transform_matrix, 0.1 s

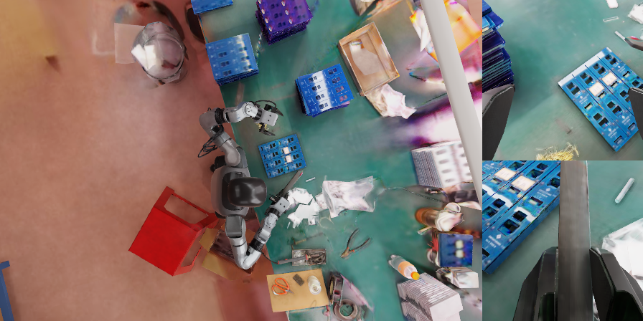R 208 -8 57, 40 76 -51, 83 -54 -16, 19. L 152 283 238, 75 -28 -59, -35 -94 1, 82. Camera 84 116 2019, -4 1 -100, 100 5 -4
right matrix: 0.395 0.828 0.399 0.208 0.359 -0.539 0.763 -0.008 0.846 -0.158 -0.509 0.057; gripper: 0.019
left matrix: 0.559 -0.345 0.754 0.152 -0.197 -0.938 -0.284 0.283 0.805 0.010 -0.593 0.238; gripper: 0.082

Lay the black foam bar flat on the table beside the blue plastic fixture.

right matrix: 0.286 0.944 0.162 0.165 0.448 -0.282 0.848 0.055 0.847 -0.170 -0.504 0.050; gripper: 0.000
left matrix: 0.559 -0.346 0.754 0.152 -0.198 -0.938 -0.284 0.283 0.805 0.010 -0.593 0.238
